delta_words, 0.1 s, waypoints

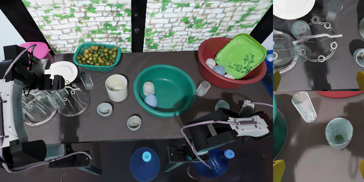R 468 698 324, -1 64 77, 96 23 -17, 94. L -390 551 397, 0 89 46, 100 -2 2, 94. Camera 854, 0 84 55, 100 0 0

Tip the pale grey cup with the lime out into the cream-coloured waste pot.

R right 17 down 20 near 6 tipaway 2 ccw 2 tipright 1
